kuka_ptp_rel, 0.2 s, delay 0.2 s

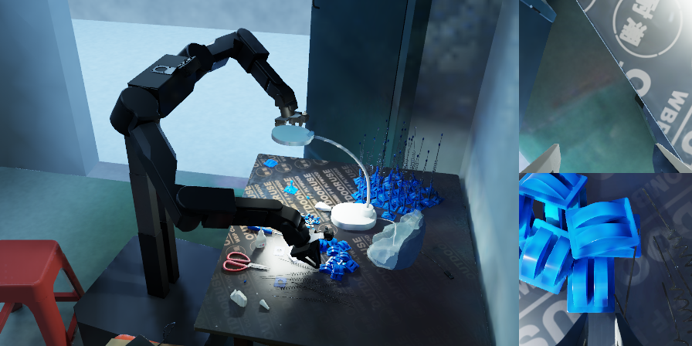R joints -59 32 77 -66 -76 -31 41, 619 -247 26, 54 1 -84, 5 -100 1, 17. L joints 44 -79 -72 110 75 7 -52, 338 385 73, 25 -11 -96, -42 -91 0, 59. Camera 880 -1461 1204, -29 77 -56, 94 35 0

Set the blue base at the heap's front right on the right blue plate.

R: PTP_REL {A1 -0.01, A2 -0.03, A3 -0.08, A4 -0.01, A5 0.05, A6 0.08, A7 0.01}
R: GRIP(18.4)
L: GRIP(60.2)
